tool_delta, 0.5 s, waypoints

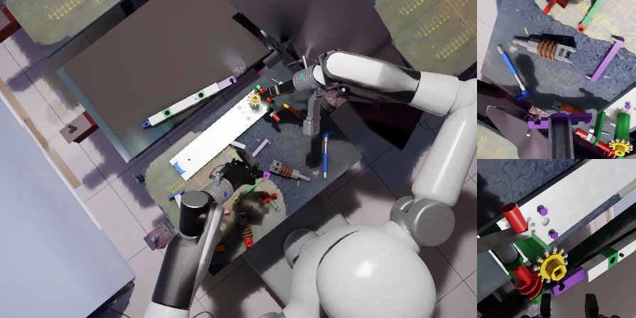R 92 1160 284, -56 82 -6, -79 -56 -26, 29. L 32 1041 68, 49 75 44, -86 34 38, 24. Camera 1302, 0 100 8, 100 0 0

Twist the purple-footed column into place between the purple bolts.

R488489515500502504499 L500500500500500500476
